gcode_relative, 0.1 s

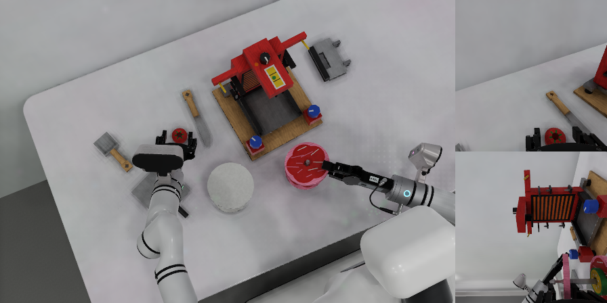R 273 -48 139, 69 72 0, -1 0 -100, 27. L 498 202 48, 66 -38 -65, -50 -87 0, 53. Camera 124 261 1420, 21 -10 -97, -44 -90 0

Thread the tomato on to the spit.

T1 G91 G1 X0.0 Y0.0 Z0.0 A0.0 B0.0 C0.0 S27.6
T2 G91 G1 X3.4 Y-2.3 Z-6.8 A0.0 B0.0 C0.0 S52.5
